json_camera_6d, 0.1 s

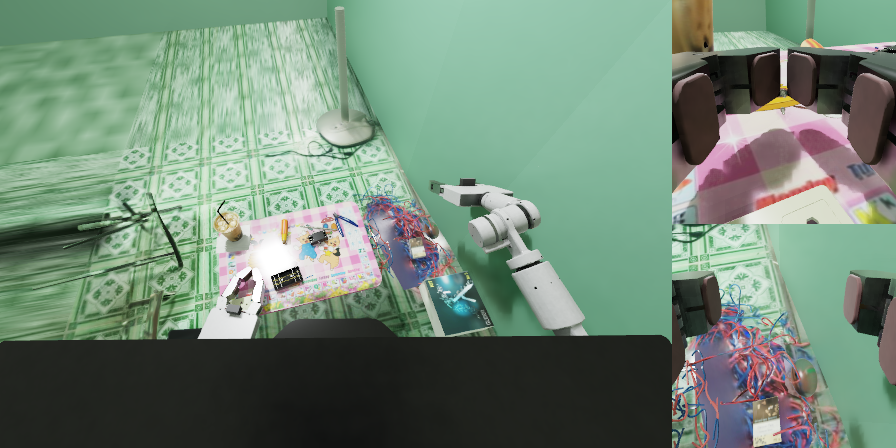R 421 -149 1036, 0 -29 96, 100 1 1, 101. L -289 162 965, 16 -79 60, 99 15 -7, 15. Base. Camera 958, 0 -51 -86
{"right": {"position": [0.421, -0.149, 1.036], "rotation": [0.016, -0.957, -0.289, 1.000, 0.015, 0.007], "gripper": 0.101}, "left": {"position": [-0.289, 0.162, 0.965], "rotation": [0.032, -0.599, -0.800, 0.986, 0.149, -0.072], "gripper": 0.015}, "base": [0.000, 0.000, 0.000]}

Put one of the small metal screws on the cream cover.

{"right": {"position": [0.421, -0.149, 1.036], "rotation": [0.017, -0.957, -0.289, 1.000, 0.015, 0.008], "gripper": 0.101}, "left": {"position": [-0.290, 0.166, 0.963], "rotation": [0.033, -0.598, -0.801, 0.986, 0.151, -0.072], "gripper": 0.015}, "base": [0.000, 0.000, 0.000]}
